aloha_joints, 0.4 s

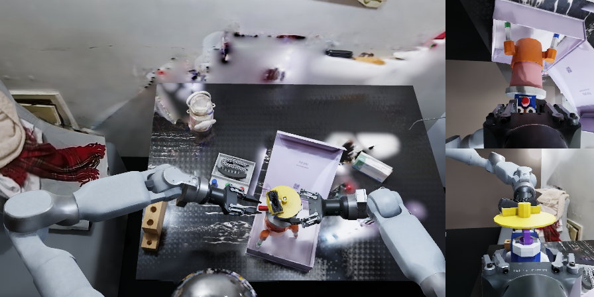R joints -33 22 -26 85 60 17 -72, 393 -189 226, 3 98 -21, 100 -3 -1, 71. L joints -8 -44 72 -101 113 -4 -29, 395 -116 222, -6 -90 -42, 100 -3 -8, 33. Camera -31 -5 1344, 49 0 -87, 3 -100 1
[-0.133, -0.772, 1.264, -1.761, 1.978, -0.071, -0.504, 0.32, -0.575, 0.376, -0.455, 1.488, 1.039, 0.304, -1.249, 0.70]

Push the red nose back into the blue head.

[-0.133, -0.772, 1.265, -1.761, 1.978, -0.071, -0.504, 0.00, -0.575, 0.376, -0.455, 1.488, 1.039, 0.304, -1.249, 0.31]
